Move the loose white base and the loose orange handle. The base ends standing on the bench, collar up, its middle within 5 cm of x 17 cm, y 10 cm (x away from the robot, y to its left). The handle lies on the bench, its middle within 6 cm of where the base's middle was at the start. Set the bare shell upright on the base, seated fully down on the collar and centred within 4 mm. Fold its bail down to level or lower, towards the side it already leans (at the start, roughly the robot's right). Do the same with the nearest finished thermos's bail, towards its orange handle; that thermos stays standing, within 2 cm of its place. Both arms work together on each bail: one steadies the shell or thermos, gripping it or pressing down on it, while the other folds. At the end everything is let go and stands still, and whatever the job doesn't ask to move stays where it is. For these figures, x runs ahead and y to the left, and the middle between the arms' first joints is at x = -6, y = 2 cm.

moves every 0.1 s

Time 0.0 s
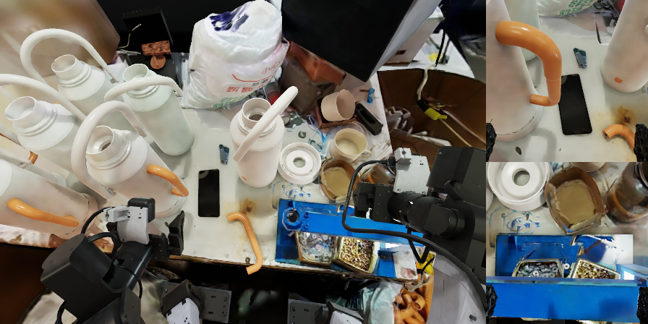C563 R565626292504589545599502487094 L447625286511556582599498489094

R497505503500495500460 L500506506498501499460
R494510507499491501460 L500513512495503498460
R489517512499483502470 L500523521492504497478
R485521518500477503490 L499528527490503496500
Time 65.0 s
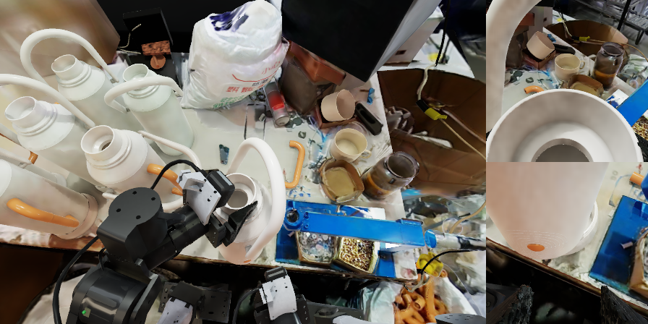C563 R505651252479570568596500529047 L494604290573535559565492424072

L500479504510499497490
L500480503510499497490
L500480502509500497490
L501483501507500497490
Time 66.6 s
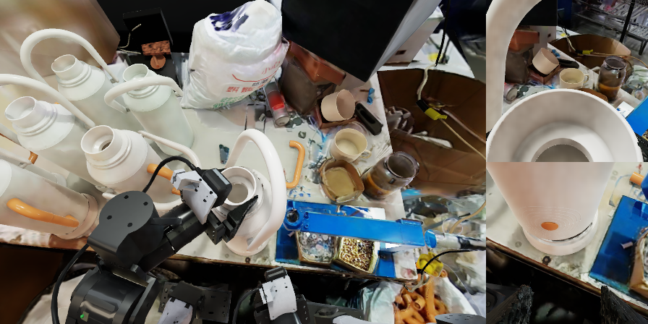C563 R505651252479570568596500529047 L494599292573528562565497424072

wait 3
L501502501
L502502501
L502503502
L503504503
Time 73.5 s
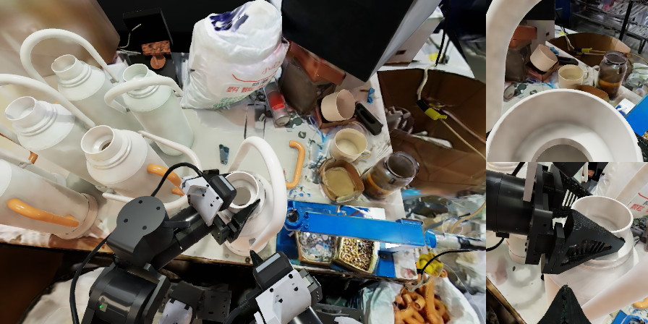C563 R499597263451536580585497553000 L495606292574527562565497424072

R512469522513488511500 L500502500
R498473527513486510500 L500502500
R476479528511485508500 L500502500
R459483522510482507500 L500502500
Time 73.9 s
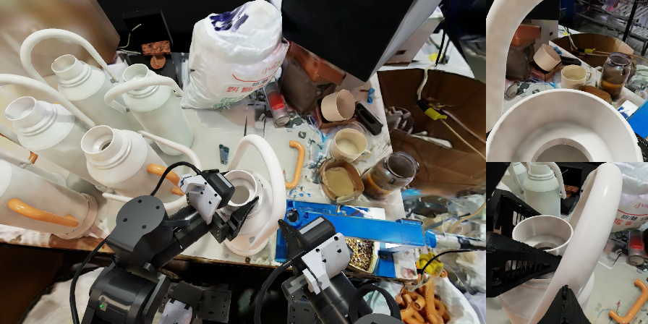C563 R507594274452528583586498551000 L494606293572527564567496426072

R463485513509483507500 L502502497
R476489514507488506500 L504502494501504501490
R493496516503492503500 L505502493501505501490
R504500516501494501500 L507502491501507501490
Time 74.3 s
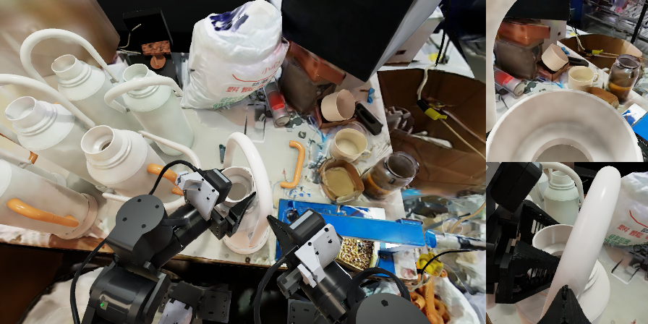C563 R504593276442525578580499560000 L493606295569527567571495429072

R516507517499495499500 L508502489501508501490
R523513516498495497500 L509502487501509501490
R515511511498494497500 L510502486501510502490
R511515508498491496500 L510502486501510501490
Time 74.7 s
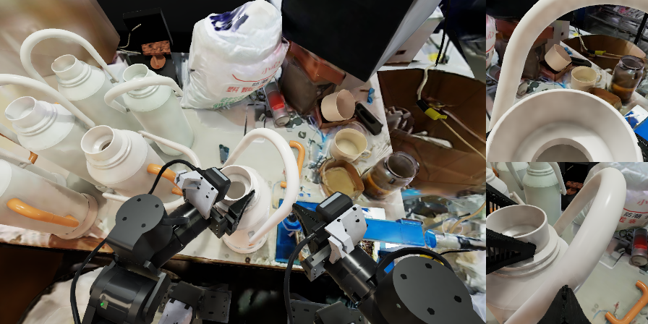C563 R514597281448531580584500555000 L492606296568527568572495430072

R510518508498489496500 L510502486501510501490
R508518508498490497500 L510502487500509501490
R508524509496490496500 L509502488500509501490
R507526510497488496500 L508502488500508500490
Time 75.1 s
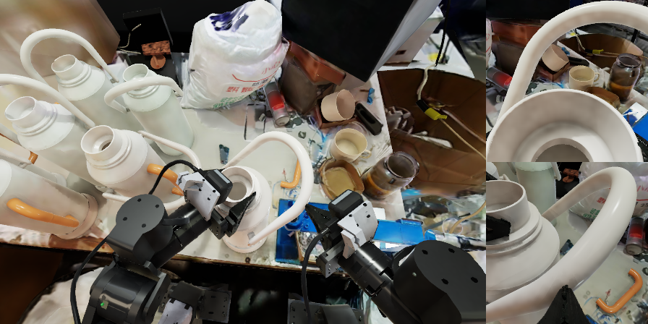C563 R521603282449537577583499556000 L493606295570527567570498428072

R505525510496489497500 L507502489499507500490
R505532512495490496500 L507502490499506500490
R504533512496489496500 L507502491499506500490
R500527511498489498500 L507502491498506499490
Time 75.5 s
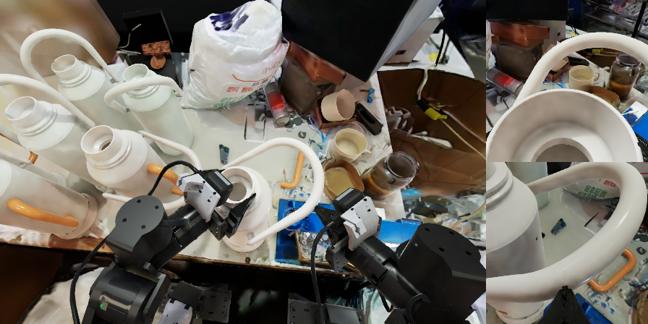C563 R528614284453547574584498554000 L493606295570527566569499428072

R497527510498488499500 L507502492498506499490
R494522509500487499500 L507502492498506499490
R492521508502487500500 L507502492497506499490
R491519508503488500500 L508502492497506498490
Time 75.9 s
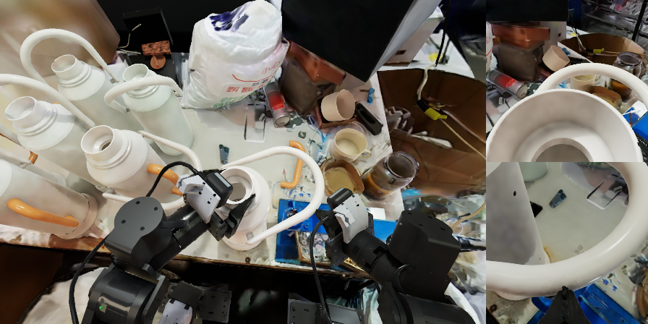C563 R530625285454557568583501556000 L493606294569527567569500428072

R490516508504489500500 L508502492496506498490
R490513510505490500500 L507503493496505498490
R491494509508490501500 L506502495495504497490
R493475509510491501500 L506502496495504497490
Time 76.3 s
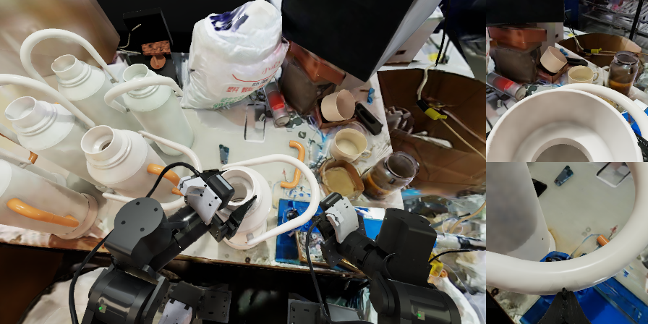C563 R530636283453564561581505558000 L493606294571526565567502426072

R496457507513492502500 L505502497495503497490
R498446505514493503500 L505503498495503497490
R497443504516493503500 L504503498494502497490
R495452506516492503500 L503503499494501497490
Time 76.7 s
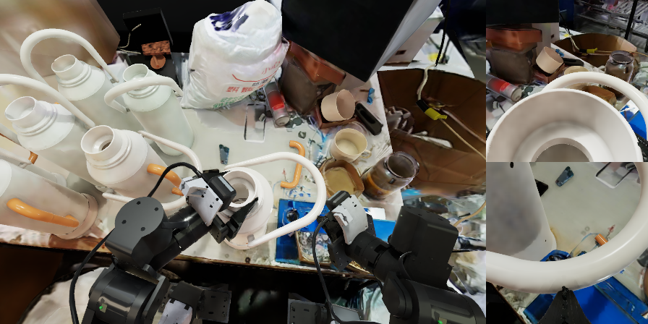C563 R532629282453565560581504559000 L494606293573526563565502424072

R494459506514492504500 L502503500495500497490
R495463506513493504500 L501502501495500497490
R496462506514493504500 L500503502496499497490
R495462506515493504500 L500502502496499498490
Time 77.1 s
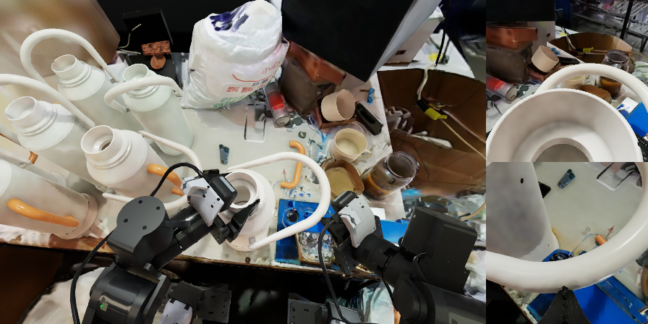C563 R533625280453565560580504559000 L495606292574527562564500423072

R495464507515493504500 L499502502497498498490
R495466508514493503500 L498502503498498499490
R496467507513494503500 L497503504498497499490
R496467507513494503500 L497503504
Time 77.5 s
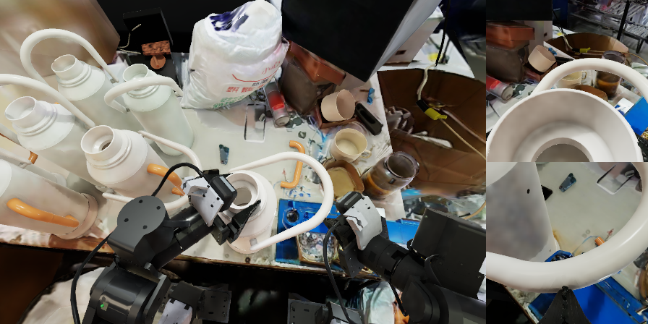C563 R533622279452564560580504560000 L496606292575527560563498423072

R495470508513494503500 L497503504
R495474509513495503500 L496503505499497500490
R495476510513495503500 L496503505500496501490
R495476510513495503500 L496503505500497501490
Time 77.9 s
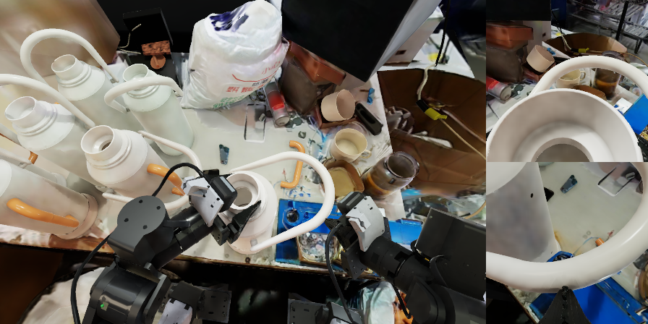C563 R533621279451564560579504561000 L496606292575527560563497422072

R496476510513495503500 L496503505500497501490
R496477510512496503500 L496503505500497501490
R496479510511496503500 L496503504500497501490
R496483509510497502500 L497503504500497501490
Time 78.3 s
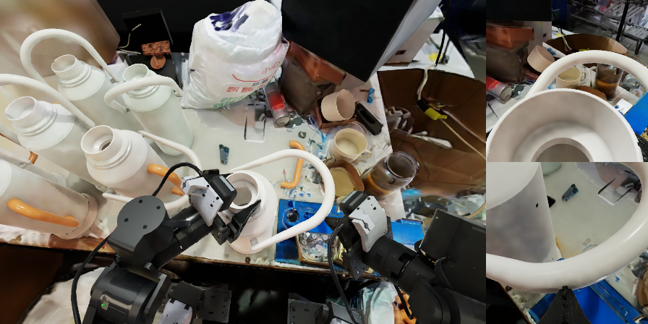C563 R533618279449560562578502563000 L496606292575526561563497423072

R498487508508497501500 L497503503
R499491507506498501500 L497503503
R499494505504499500500 L498503502
R500498503 L499503501
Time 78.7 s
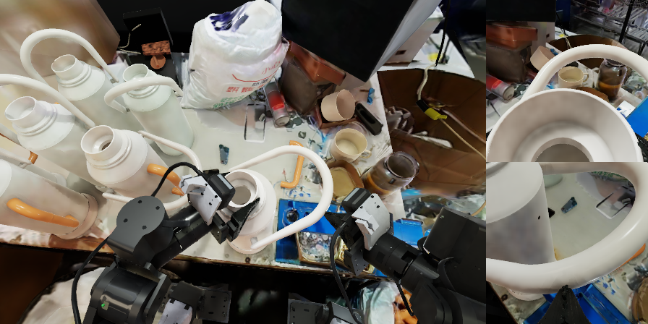C563 R532615281447555564577499564000 L495606293574526562565496424072

L499503500
L500503500
R501502500 L500503500
R501503500 L500503500
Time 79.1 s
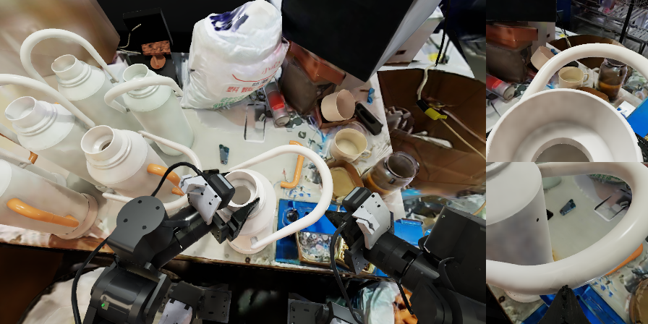C563 R532614281447555565576498564000 L495606293574526562565496424072

R501503499 L500503500
R501503499 L500503500
R501503499 L500503500
R500503499 L500503500
R500503499 L499503500
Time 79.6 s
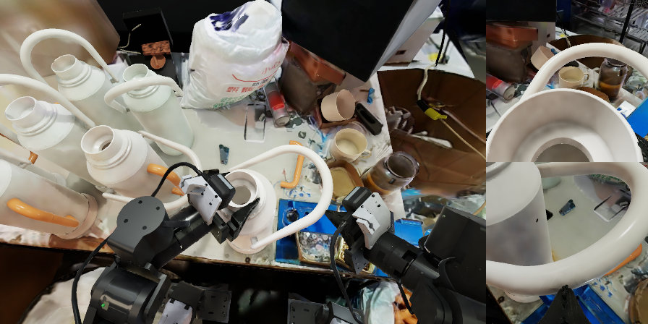C563 R532614281447555565576498564000 L495606293574526562565496424072

R504497494 L499503500
R508490490 L499503500
R493480494505500506500 L499502500
R472476495510498513500 L497501505498497500490
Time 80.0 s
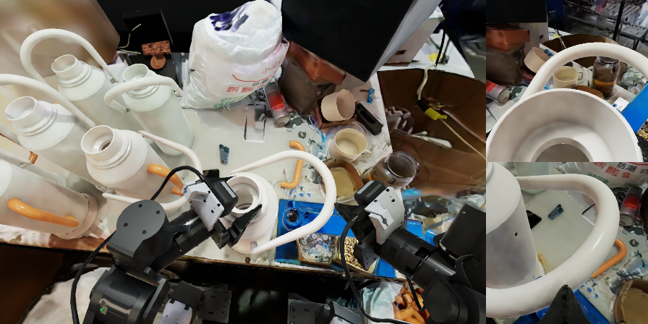C563 R535610284449551569578494562000 L496606290577526559561499421072

R461490501506497513500 L494500508498495499490
R464498508503499511500 L495499508498495499490
R477510521498503507500 L496499507498495499490
R487520529495507504500 L496499507499495499490
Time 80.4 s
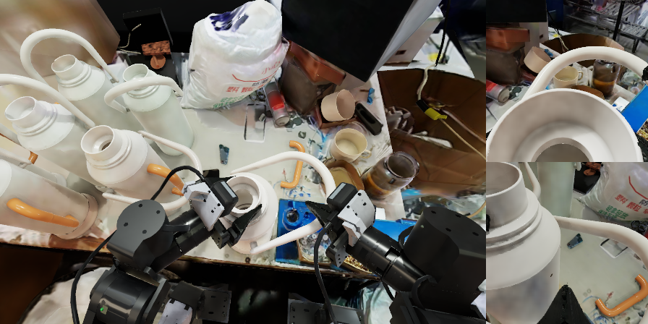C563 R521608285438540568572495569000 L496606290576526559561499421072

R499522522494509502500 L496499506499496499490
R507519514495509500500 L496499506499496499490
R515524507494508498500 L497499505499497500490
R517534504492506496500 L498499504
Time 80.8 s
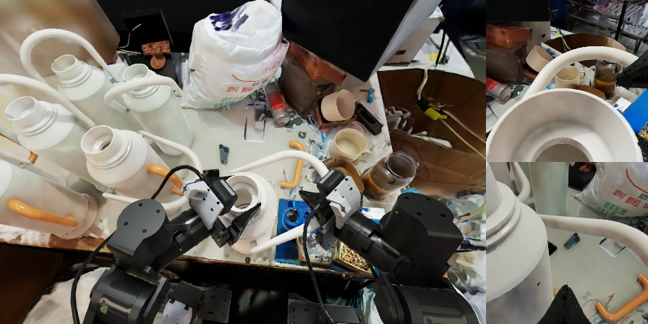C563 R521612291440541569575498566000 L496606291576526560562498422072

R517542502491504495500 L498498503
R514546500490502494500 L498498502
R510544498491501494500 L498498502
R508542497491500494500 L498499501
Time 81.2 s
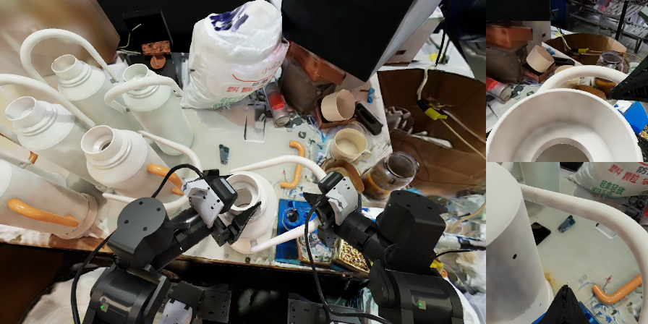C563 R525623293443547567576500564000 L496606291576526560563498422072

R506540495492500494500 L498499501
R506538495492501493500
R506521494493501494500
R507504492495501495500
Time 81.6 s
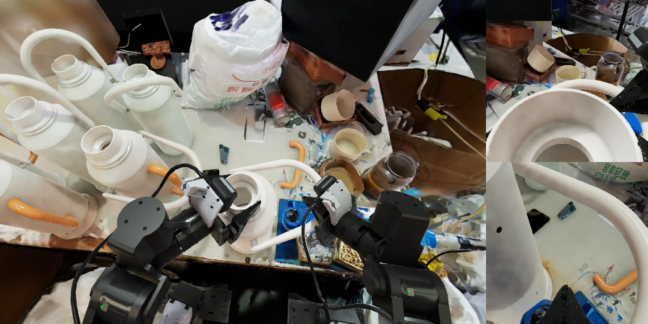C563 R526630294444551565576499565000 L496606292575526560563497423072

R510485487495501496500
R512472481495501497500
R513469474494501498500
R510476467491499500500
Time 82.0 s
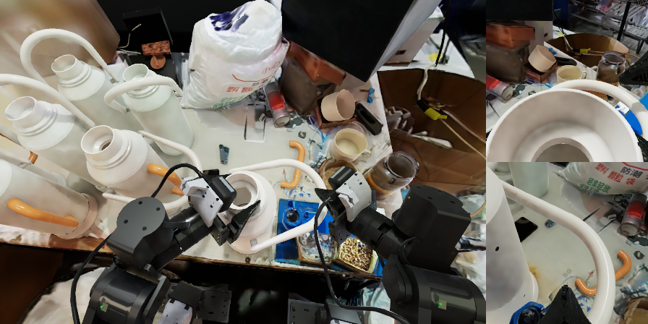C563 R531617294449550570578492562000 L495606292575527561564497423072

R503494469489498501500
R496507473488496502500
R492515477488496503500
R493513481490497502500
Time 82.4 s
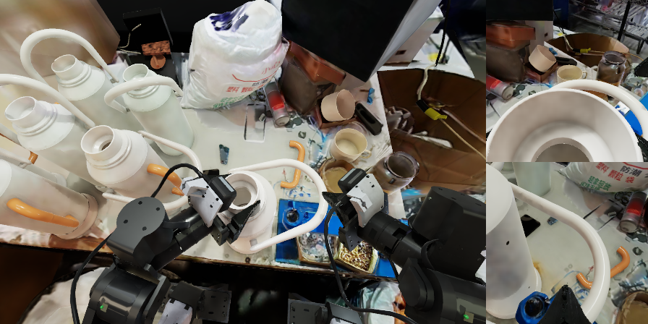C563 R533614290448552568577494563000 L495606292575527561564497423072

R494510483491498502500
R495509484492499502500
R495507485493499502500
R496506488494499502500
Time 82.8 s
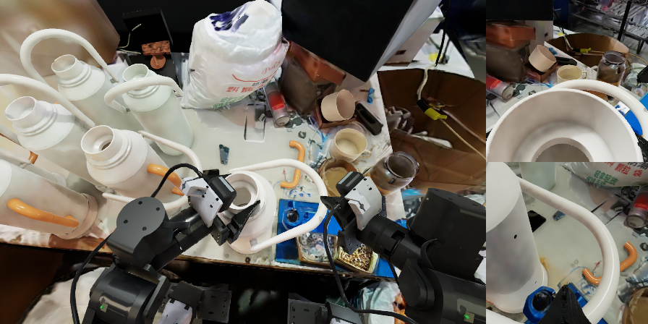C563 R532616288447554566577497564000 L495606292575527561564497423072

R497504490495500501500
R498503493497500501500
R499502495
R500501498
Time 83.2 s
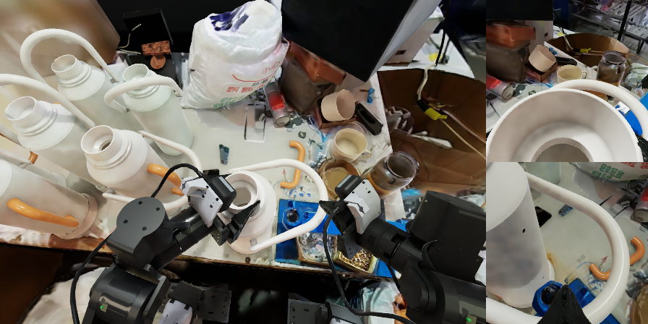C563 R531616286446556564576500564000 L495606292575527561564497423072

hold
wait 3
L500498500
L499497501501499500490
L498497501
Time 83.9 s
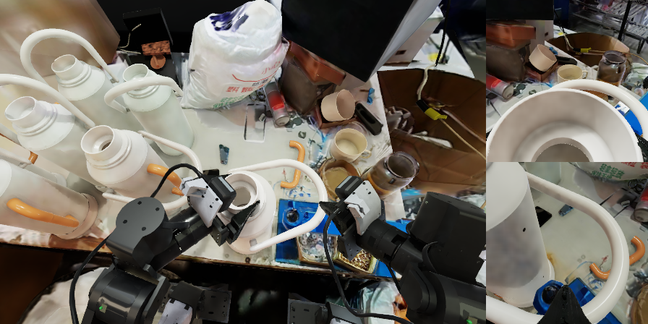C563 R531616286446556564576500564000 L495606292574527561564497423072

L497497502
L498498502
L499500502
hold
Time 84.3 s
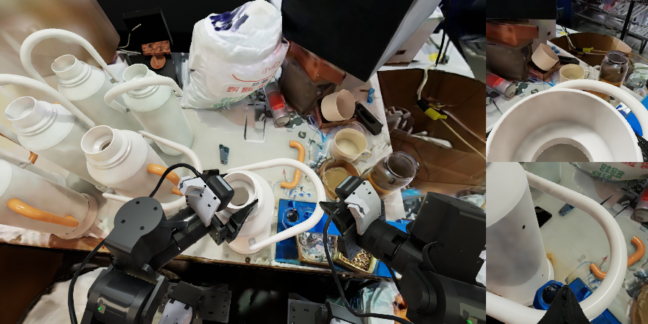C563 R531616286446556564576500564000 L494606292574527562565497424072

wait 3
L502499501
L503498501
L503497501
L504496501
L505495501
L505494502501502499490
L504494502
L504494502
L504494502
L504494502
L504494502
L504494502
L503494501
L502495500
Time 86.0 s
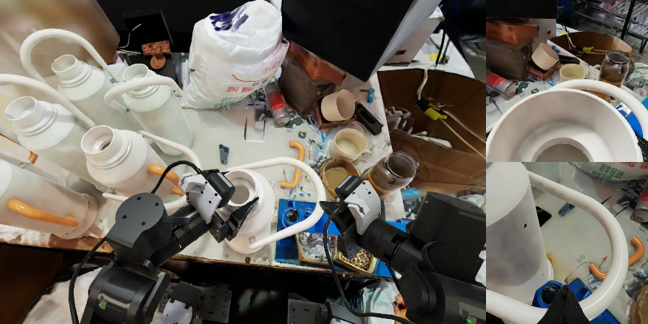C563 R531616286446555564576500564000 L495606293573528562565497424072

L502495499
L502495499
L502495499
L501495499
L501495499
L501495499
L501495499
L501496500
L501496499
L501496500
L501496500
L501496500
L501496500
L501496500
L501496500
L501495500
L500495500
L500496500
L500495499
L500496499
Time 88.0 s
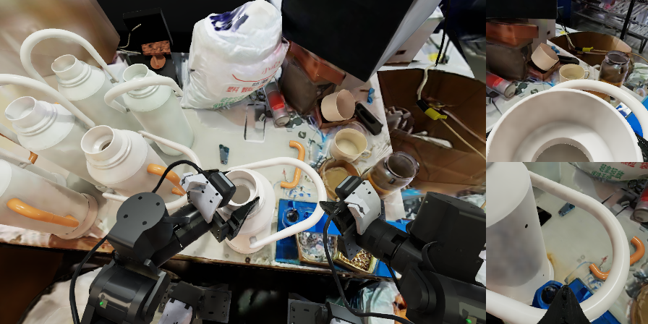C563 R531616286446555564576500564000 L495606293574528562565496424072

L500496499
L500497500
L500497500
L500497500
L500497499
L500498499
L500498499
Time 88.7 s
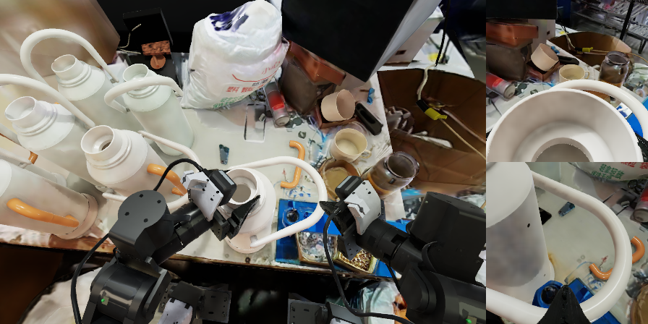C563 R531616286446555564576500564000 L495606294574528561565496424072

L500498499
L500499499
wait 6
L499499499
hold
L498499499501499501490
L498500499
L498500499
L497500499
L497500499
L498500499
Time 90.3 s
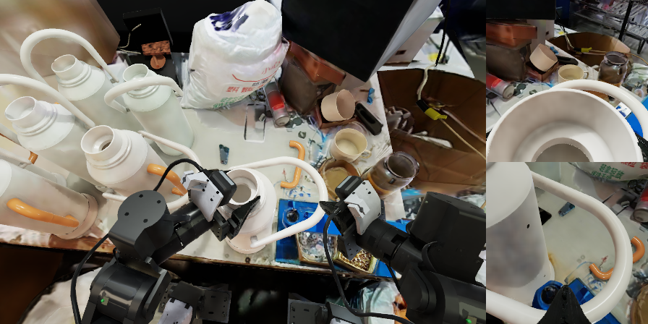C563 R531616286446555564576500564000 L495606293574528561564496424072

L498500499
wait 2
L499501501
L499501501
L499501502
L498500502
